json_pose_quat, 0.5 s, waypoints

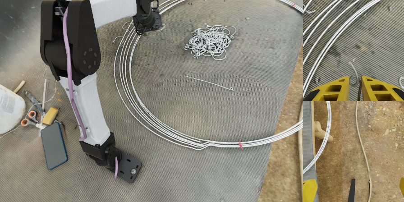R 276 -336 306, 46 0 -89, -1 -100 0, 94. L 507 405 78, 47 33 -82, 54 -84 -3, 13. Camera 53 14 568, 29 40 -87, 47 -85 -24
{"right": {"position": [0.276, -0.336, 0.306], "rotation": [0.001, 0.972, -0.007, 0.235], "gripper": 0.094}, "left": {"position": [0.507, 0.405, 0.078], "rotation": [0.096, -0.917, -0.263, -0.284], "gripper": 0.013}}

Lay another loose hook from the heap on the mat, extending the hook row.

{"right": {"rotation": [0.000, 0.972, -0.006, 0.235]}, "left": {"position": [0.384, 0.564, 0.073], "rotation": [0.082, -0.919, -0.239, -0.303], "gripper": 0.000}}
